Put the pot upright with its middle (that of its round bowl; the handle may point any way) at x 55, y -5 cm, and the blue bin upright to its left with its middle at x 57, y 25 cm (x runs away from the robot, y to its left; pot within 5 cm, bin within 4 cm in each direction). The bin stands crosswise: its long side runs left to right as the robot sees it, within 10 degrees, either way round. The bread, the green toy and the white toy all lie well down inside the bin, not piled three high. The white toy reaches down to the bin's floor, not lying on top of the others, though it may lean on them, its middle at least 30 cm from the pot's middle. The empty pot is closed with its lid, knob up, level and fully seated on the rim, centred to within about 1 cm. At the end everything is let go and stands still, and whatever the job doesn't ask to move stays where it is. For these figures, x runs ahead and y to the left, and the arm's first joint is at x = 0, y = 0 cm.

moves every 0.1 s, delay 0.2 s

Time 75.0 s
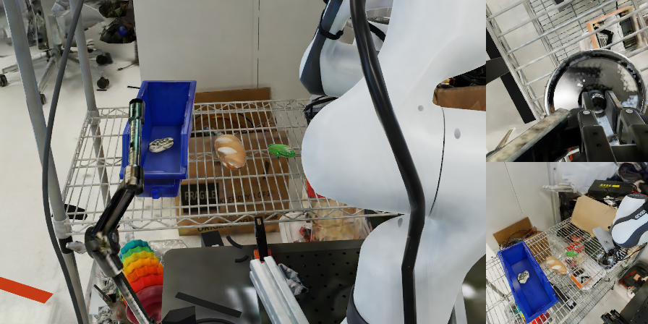C532 R556667505488599504532500595017e559517426

R500500499499500500513
hold
hold
hold
hold
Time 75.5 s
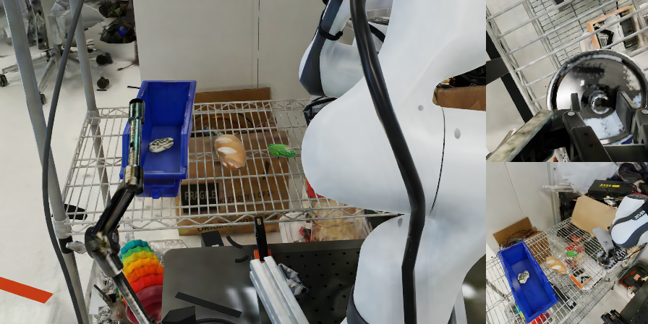C532 R555668505488599503532501595038e559517426

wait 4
R500488499
R500476500
R492466510500500499505
R483458519500500498505
R474465527500500497512
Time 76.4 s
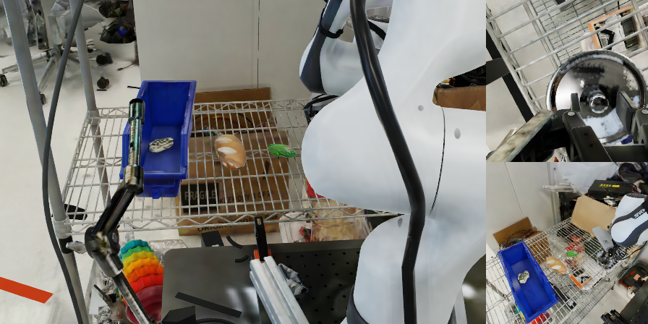C532 R555665506488599502532502595039e558516426

R469477531499500496508
R469489532499500496506
R471498534499500496508
R473504537499500496508
R474507539499500496507
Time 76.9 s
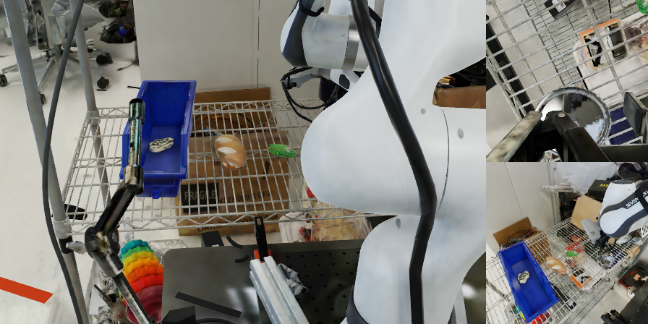C532 R543656518492600502532501595056e551517427

R473508541499500496507
R472508542499500496507
R474507541499500497506
R482507531
R486507528499500498506
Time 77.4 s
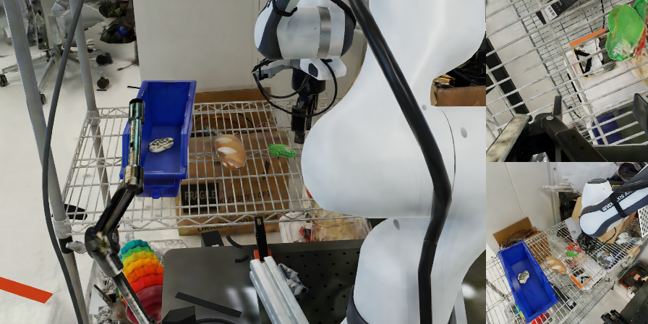C532 R533656530497600500532501595066e545523432

R489506524499500498506
R489505523500500498505
R488505520
R489505517
R493504512
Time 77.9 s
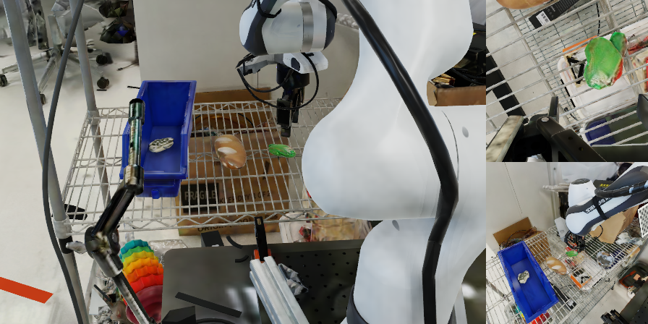C532 R527657538499600499532501595072e541530437

R497506509
R500508506
R500511504
R500512503
R499512503
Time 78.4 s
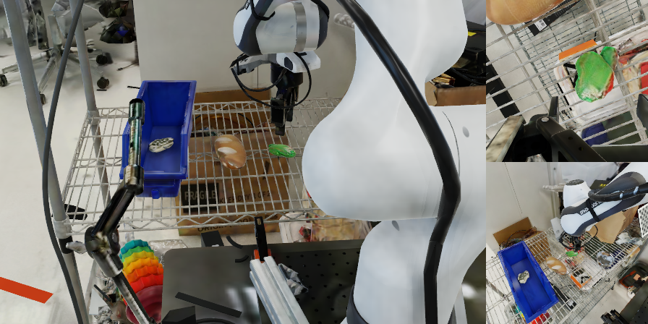C532 R525659540499600499532501595072e540534439

R499509504
R499506504
R499503504
R499502504
R500501503
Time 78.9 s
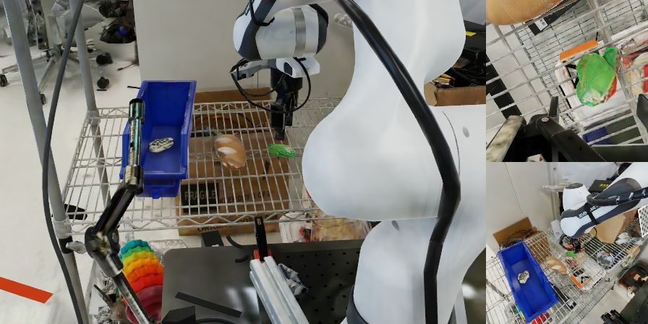C532 R525662540499600499532501595072e540535440

R500502503
R500502502
R500502502
R500502502
R500502502
R500502502
R500502502
R500502502
R500501502
R499501502
R499500502
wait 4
R500503500500500499500e502503502
R500509498499501499500e510507504
R499516496e521512507
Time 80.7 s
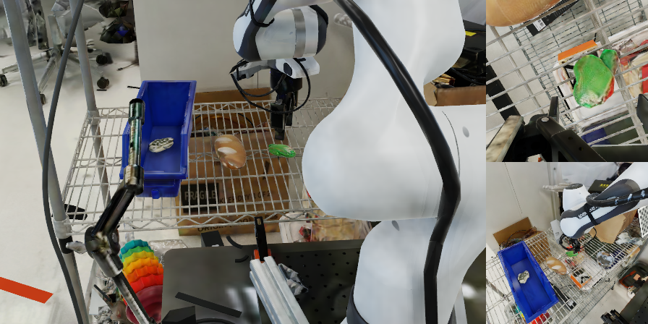C532 R526662541500600499532501595072e541537440

R498519498498502501500e533517509
R500516502499503502500e541519510
R501509507501504503500e541518508
R502502508501504503500e533514505
R500498505500503503500e520508502
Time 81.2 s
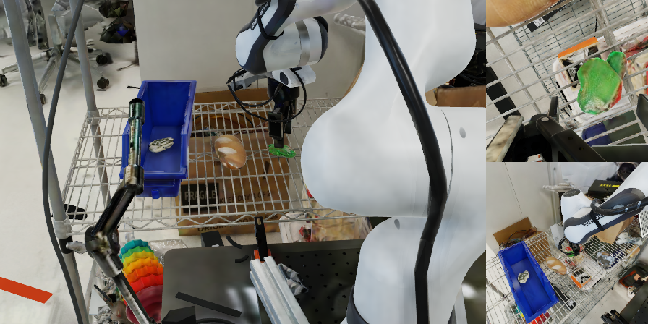C532 R525668541502600500533499594072e548540442

R498497502
R496497499
R495497497
R496497496
R498498496
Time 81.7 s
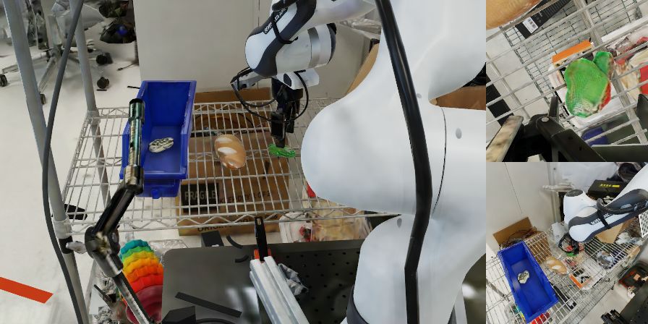C532 R526668543500600502536498593072e554543443

R499498496
R499498496
R499498496
R499498496
R499498497
R500498498
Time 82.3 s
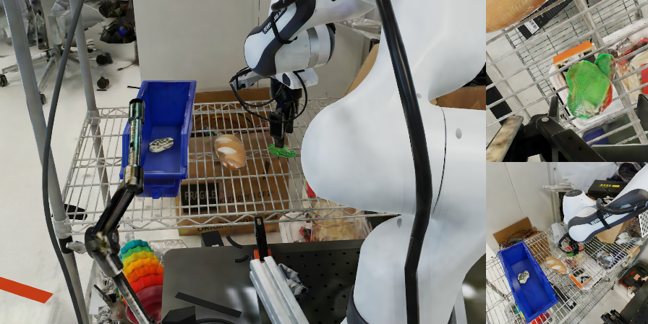C532 R526668542500600501536499593072e554543443

hold
hold
hold
hold
hold
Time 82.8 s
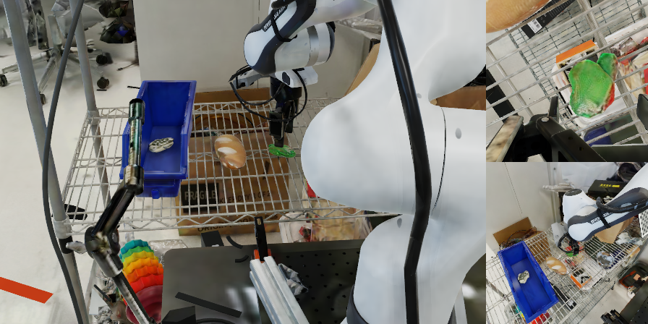C532 R526668542500600500536500593072e554543443

R500506500500497500500
R500512499500494500500
R500518499500494500500
R500521501500494500500
R499521503501495501500
R499520505501496501500
R498513506502497501500
R498508507502497501500
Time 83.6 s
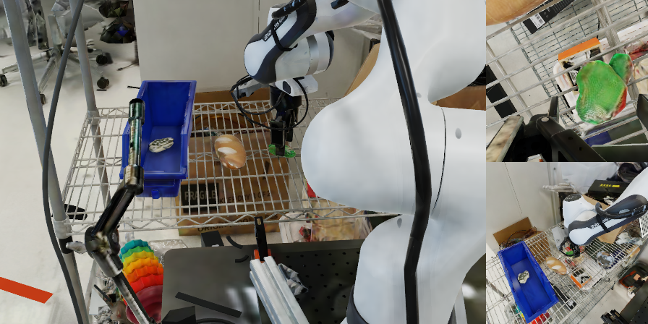C532 R526674540501600498533502594072e554546444

R498503507503497501460
R498501506503497501460
R498501506502497501460
R498501505502497501460
R498502503502497501460
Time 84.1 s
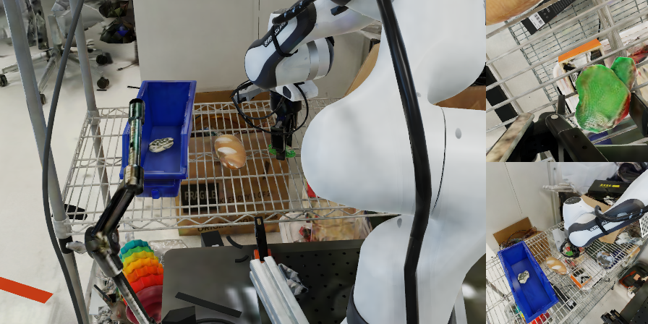C532 R526675541501600498533501594051e555548445

R498502503502497501460
R498502503502497501460
R498502503502497501460
R498502503502497501490
R498502502
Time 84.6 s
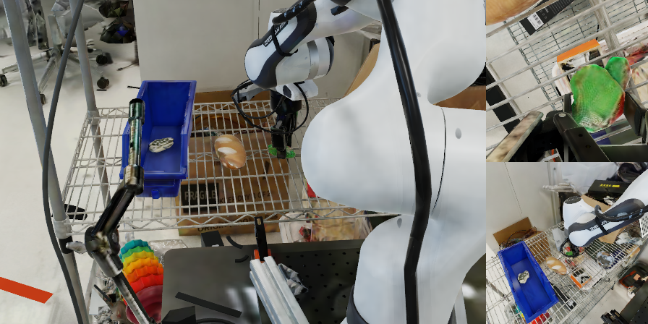C532 R526675542500600499532501595050e555548445

R499502501
R499502500
R499490500
R499478499
R492460497500499500490
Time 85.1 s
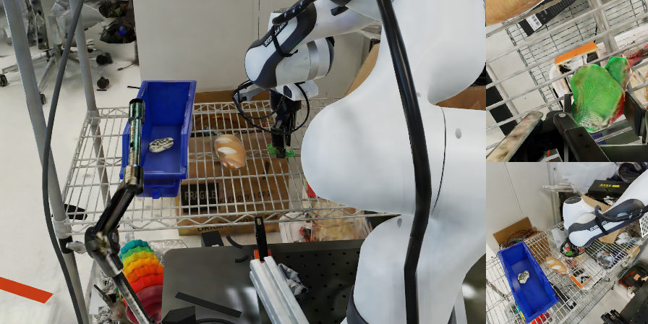C532 R526675542500600500530500595050e554547444

R484443494499498500490
R469437488498496499490
R456438480497495499490
R453450475497494499490
R454461473497495498490
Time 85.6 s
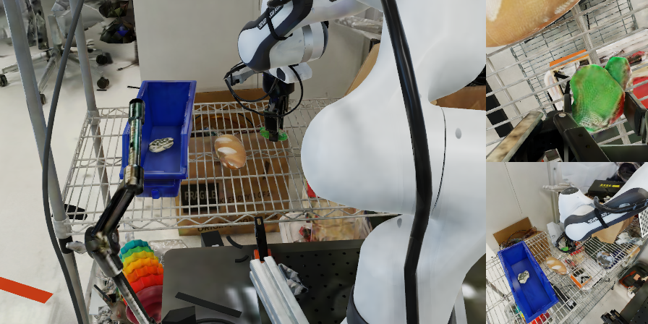C532 R517661545499600503527498596050e552542443

R459469474496496498490
R476479478496498498490
R477479480497499499490
R475477481497499499490
R468474480497499499490
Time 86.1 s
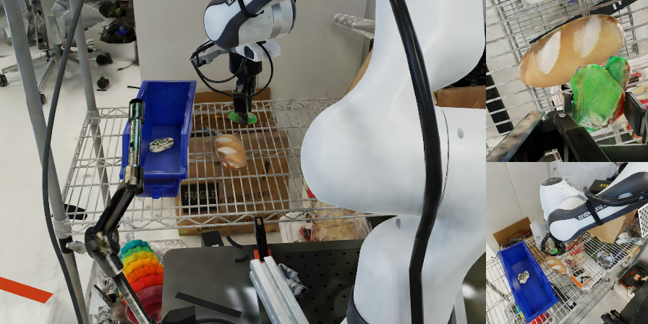C532 R500651541499600502517498599050e546536440

R476477482497500498490
R473475483497500498490
R471473484497499498490
R466471485498499498490
R475476488
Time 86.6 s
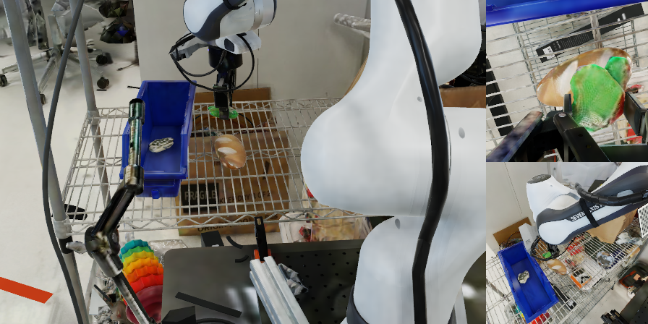C532 R487645537499600502511498599050e541534439

R473475488498500498490
R472474487498499499490
R466472487497499499490
R475477488
R472478488498500498490
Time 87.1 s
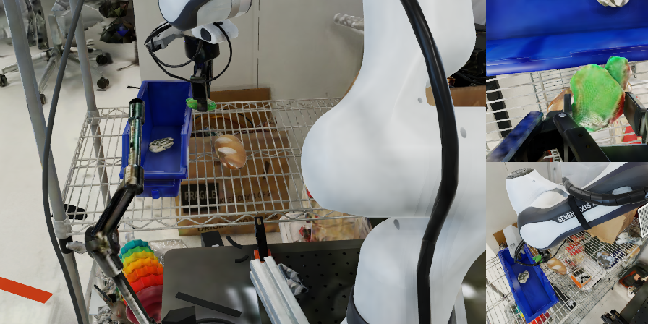C532 R476639535499600502507498600050e537533438

R469480487498499499490
R463480485498498499490
R463494481497499499490
R466509479497499499490
R471521479
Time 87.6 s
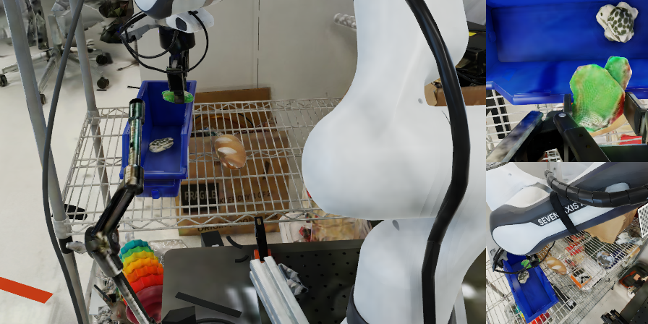C532 R463633531499600502501498600050e531534437

R482534481
R491541485
R498545487500502499490
R502533491
R504532490501502498490
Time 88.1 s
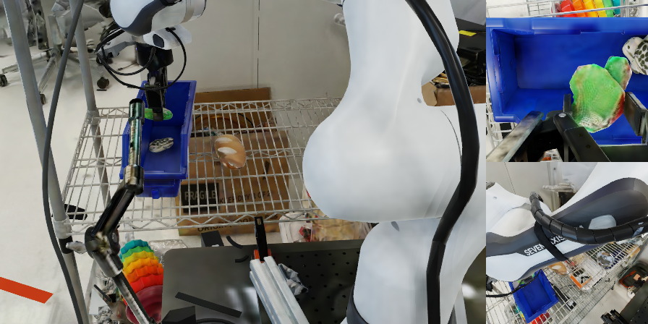C532 R454646524499600498498502600050e527538438

R503533488502503498490
R503537486502503498490
R503539484502503498490
R504537485501503498490
R504531488501503499490
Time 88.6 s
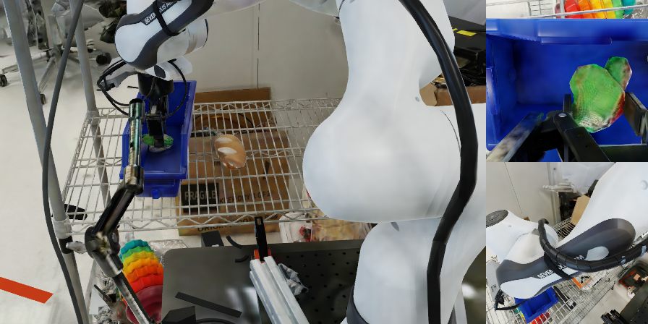C532 R454659520499600499498501600050e527542440

R504521492501503499490
R504516494502503499490
R504512494502502498490
R503510494502502498490
R503509494501502498490
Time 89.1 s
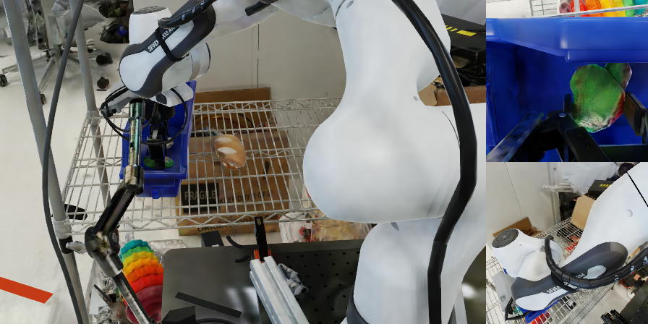C532 R455669517499600499498501600050e526546441

R503507495501503498490
R504507496501503498490
R504507497502503498490
R503508496502503498490
R503506496502503498490
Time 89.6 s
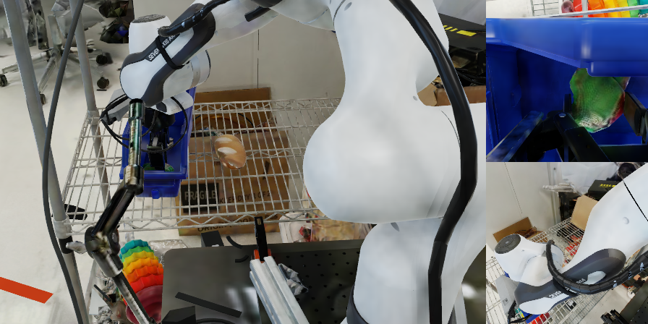C532 R455672516499600498498502600050e525547441

R503504497501502498490
R503501498501502498490
R504499499501502499490
R504499499501502499490
R504499499501502499490
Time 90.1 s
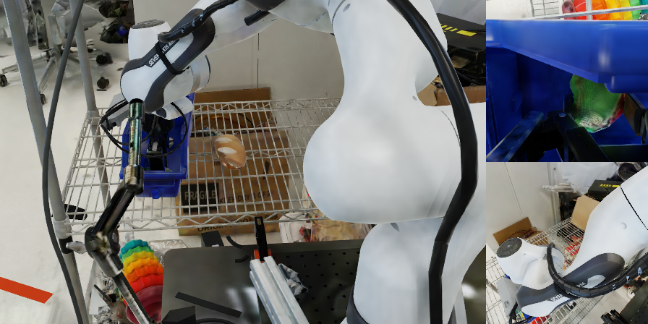C532 R455674515499600499498501600050e525548441

R504499499501502498490
R504499499501502498490
R504499499501502499490
R503498498
R503498498
R503498498
R503498498
R503498498
R503498498
R503498498
R503498498
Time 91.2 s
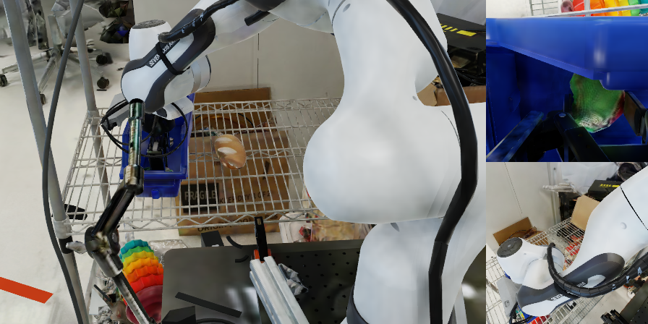C532 R455674515499600499499501600050e525548441

R503498498
R503498498
R503498498
R503498498
R502498499
